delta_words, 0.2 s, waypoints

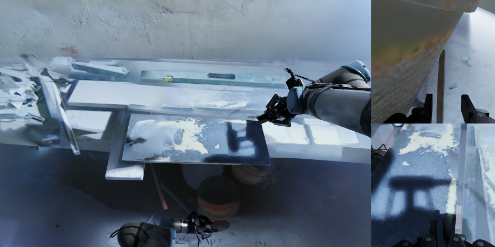R 259 680 441, -76 64 -8, -9 1 100, 11. L 133 1416 175, 94 34 1, 13 -35 -93, 38. Camera 1477, -2 85 53, 100 3 0

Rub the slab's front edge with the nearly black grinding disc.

R right 0 open 1 L right 0 tipaway 0 close 38
